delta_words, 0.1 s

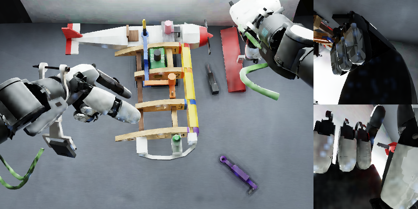R 210 655 468, -29 96 1, 12 5 -99, 21, tips 38 96 69, 40 50 74, 25 72 4, 40 72 -9, 54 69 -26. L -58 613 292, 98 17 13, -20 61 77, 88, tips 21 -128 72, 28 -15 77, 17 -69 6, 31 -69 -8, 46 -70 -20. Camera 745, 0 90 44, 100 0 0

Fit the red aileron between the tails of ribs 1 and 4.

R right 2 down 14 away 5 tipnear 2 cw 5 tipright 2 close 2t500500500i500500500 L right 0 open 5t500500500i500500500
